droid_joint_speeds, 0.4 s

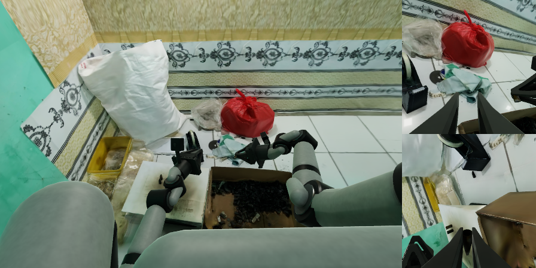R joints -11 -11 28 -69 23 78 -22, 559 -88 194, 37 74 -56, -31 -47 -83, 9. L joints 23 15 -9 -107 21 8 -19, 538 70 242, 85 -50 -18, -41 -83 38, 20. Torso joints 102. Base. Camera 62 60 818, 70 0 -71, -1 -100 -1

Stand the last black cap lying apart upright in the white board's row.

[-0.22, -0.41, 0.46, 0.23, 0.07, 0.00, 0.48, 0.92, 0.03, -0.25, -0.06, 0.22, 0.02, -0.35, -0.13, 0.79, 0.000, 0.000, 0.000, 0.000]
